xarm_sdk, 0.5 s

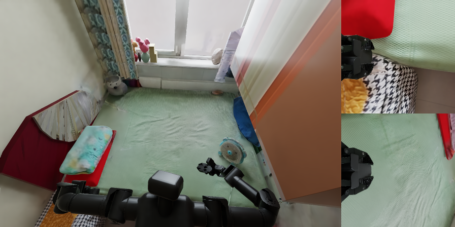R 379 -257 193, 35 61 -71, 87 -50 0, 0. L 140 710 38, 13 23 -96, -99 -4 -14, 0. Camera -72 -18 1429, 65 3 -76, 7 -100 1
right.set_servo_cartesian([379.3, -257.0, 192.8, 179.7, -45.0, 60.4])
right.set_gripper_position(0)
left.set_servo_cartesian([139.9, 710.3, 38.3, -171.8, 13.1, -85.9])
left.set_gripper_position(0)

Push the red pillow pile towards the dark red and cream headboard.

right.set_servo_cartesian([379.5, -257.0, 192.9, 179.7, -45.0, 60.4])
left.set_servo_cartesian([171.9, 711.3, 37.8, -171.6, 13.0, -85.9])
